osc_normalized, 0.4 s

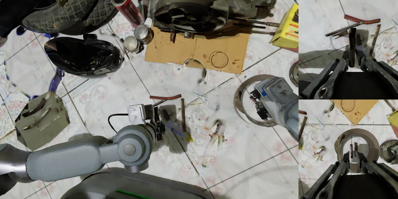R 374 -317 89, 14 13 -98, 69 -72 0, 20. L 247 8 60, 9 3 -100, 29 -96 0, 20. Camera 334 -150 864, 0 24 -97, 14 -96 -24

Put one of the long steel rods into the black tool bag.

[-0.056, 0.143, -0.008, 0.014, -0.003, -0.016, 0.61, 0.162, 0.222, 0.095, 0.010, -0.011, -0.289, 1.00]
